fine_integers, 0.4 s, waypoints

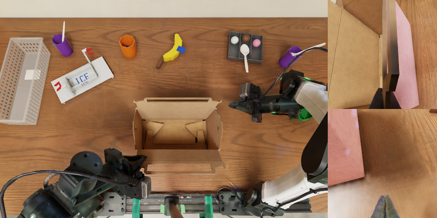R 312 -205 98, 16 82 -55, 98 -20 -2, 0. L 123 87 208, 42 -72 -55, -80 0 -61, 3. Camera 61 33 788, 33 -1 -94, 0 -100 1
31231,-20502,9793,-18105,-14666,-9602,0,12291,8675,20758,16082,-21416,14267,261

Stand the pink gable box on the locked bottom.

31216,-20509,9770,-18108,-14672,-9594,0,12417,8791,20820,16230,-21508,14255,3014
